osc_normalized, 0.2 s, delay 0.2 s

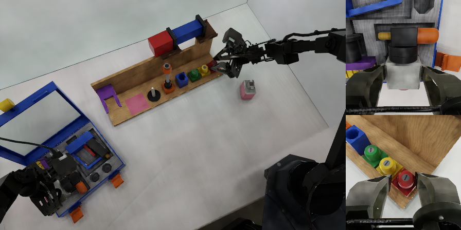R 485 -359 52, 56 47 -68, 62 -79 -3, 37. L 354 308 56, -3 0 -100, -99 -16 3, 58. Camera 153 15 763, 31 -17 -94, -51 -86 -1

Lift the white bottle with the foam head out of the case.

[-0.027, 0.039, 0.030, 0.107, 0.028, -0.042, -0.59, 0.005, -0.001, 0.027, -0.002, -0.008, -0.001, 0.52]
